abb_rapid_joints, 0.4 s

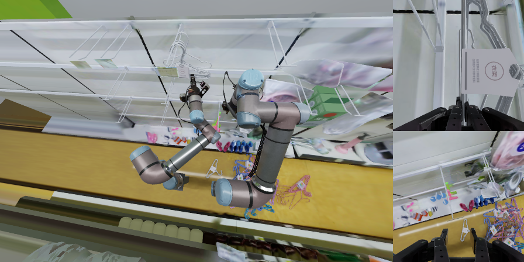R joints 92 -86 43 -57 -91 -161, 454 -133 1304, 17 0 -99, -28 -96 -5, 41. L joints 46 -84 86 -185 -34 -266, 665 126 1375, 98 20 3, -3 -2 100, 6. Camera 81 2 1898, 37 10 -92, 11 -99 -6
T_ROB_R: MoveAbsJ [91.9,-86.3,43.5,-57.2,-90.8,-161.5], vmax, fine, tool0;
T_ROB_R: g_MoveTo 40.8;
T_ROB_L: MoveAbsJ [46.3,-83.6,85.6,-184.9,-34.4,-266.2], vmax, fine, tool0;
T_ROB_L: g_MoveTo 5.5;

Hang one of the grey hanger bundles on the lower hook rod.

T_ROB_R: g_MoveTo 40.6;
T_ROB_L: MoveAbsJ [45.7,-84.3,86.2,-184.4,-33.7,-266.6], vmax, fine, tool0;
T_ROB_L: g_MoveTo 36.8;
